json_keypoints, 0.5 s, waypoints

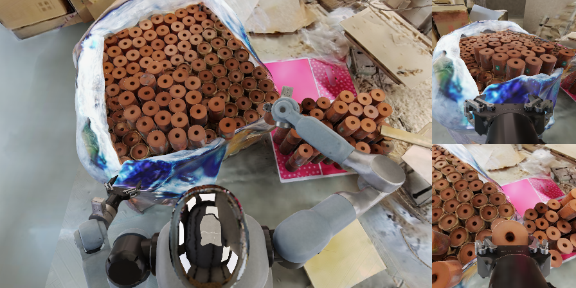R 574 -323 587, 48 -13 -87, -28 -96 0, 79. L 301 335 570, 79 -22 -58, -25 -97 2, 104. Camera 13 -11 1653, 36 -2 -93, -6 -100 0
{"right": {"points": [516.4, -306.8, 691.0, 587.4, -275.5, 586.9, 559.9, -370.4, 586.5]}, "left": {"points": [206.6, 360.8, 638.7, 285.6, 274.8, 571.0, 316.6, 394.5, 568.1]}}

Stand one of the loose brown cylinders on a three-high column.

{"right": {"points": [476.4, -484.1, 646.3, 543.1, -482.7, 542.4, 519.1, -535.5, 542.5]}}
